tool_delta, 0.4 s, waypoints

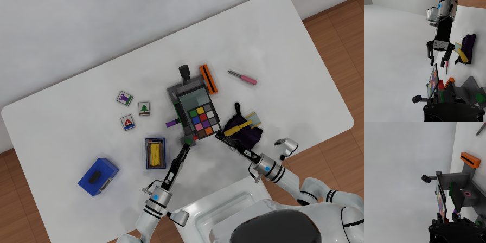R 126 939 63, -83 0 55, 0 100 1, 30. L 17 942 22, 46 11 88, 8 98 -17, 31. Camera 1087, 1 99 12, 100 -1 0

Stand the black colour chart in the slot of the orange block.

R500500500500500500501 L506505500502506505501
